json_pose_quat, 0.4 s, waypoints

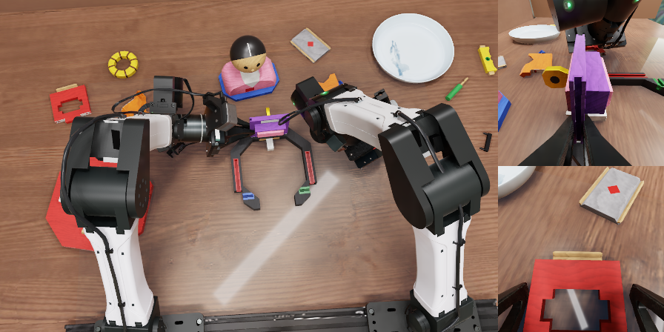R 381 -216 15, 22 -68 -70, -95 -32 1, 92. L 389 45 45, 3 -96 -26, -100 -3 0, 9. Camera 30 52 850, 33 0 -94, -6 -100 -2
{"right": {"position": [0.381, -0.216, 0.015], "rotation": [0.229, 0.750, -0.536, 0.311], "gripper": 0.092}, "left": {"position": [0.389, 0.045, 0.045], "rotation": [0.422, 0.570, -0.553, 0.438], "gripper": 0.009}}

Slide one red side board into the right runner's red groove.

{"right": {"position": [0.382, -0.216, 0.016], "rotation": [0.230, 0.750, -0.536, 0.313], "gripper": 0.039}, "left": {"position": [0.387, 0.044, 0.044], "rotation": [0.425, 0.570, -0.551, 0.437], "gripper": 0.000}}
